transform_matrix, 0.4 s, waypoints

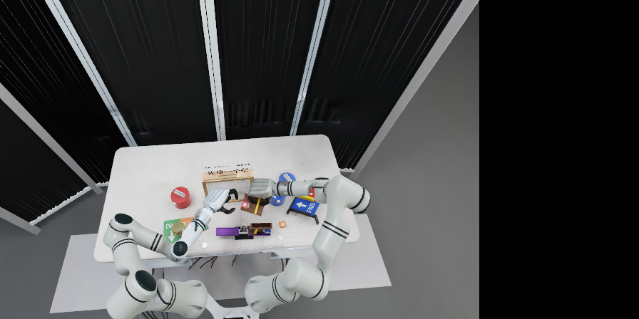R 353 -139 169, -42 12 -90, 34 94 -3, 7, tips -13 100 102, -31 110 130, -29 87 77, -41 86 60, -60 81 54. L 351 -42 190, -11 -82 -56, 89 -33 31, 34, tips 18 93 114, 42 121 139, 36 84 80, 49 85 63, 64 81 53. Camera -121 -46 1233, 55 -2 -83, -6 -100 -1
right matrix: -0.843 0.338 -0.418 0.353 0.316 0.941 0.122 -0.139 0.435 -0.029 -0.900 0.169; gripper: 0.007; thumb: -0.013 0.100 0.102; index: -0.031 0.110 0.130; middle: -0.029 0.087 0.077; ring: -0.041 0.086 0.060; little: -0.060 0.081 0.054
left matrix: 0.437 0.893 -0.107 0.351 0.471 -0.328 -0.819 -0.042 -0.767 0.307 -0.564 0.190; gripper: 0.034; thumb: 0.018 0.093 0.114; index: 0.042 0.121 0.139; middle: 0.036 0.084 0.080; ring: 0.049 0.085 0.063; little: 0.064 0.081 0.053

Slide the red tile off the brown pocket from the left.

right matrix: -0.827 0.336 -0.450 0.352 0.316 0.941 0.122 -0.133 0.465 -0.041 -0.885 0.164; gripper: 0.000; little: -0.060 0.081 0.055
left matrix: 0.436 0.894 -0.106 0.352 0.471 -0.327 -0.819 -0.042 -0.767 0.307 -0.564 0.190; gripper: 0.039; thumb: 0.017 0.093 0.114; index: 0.042 0.120 0.139
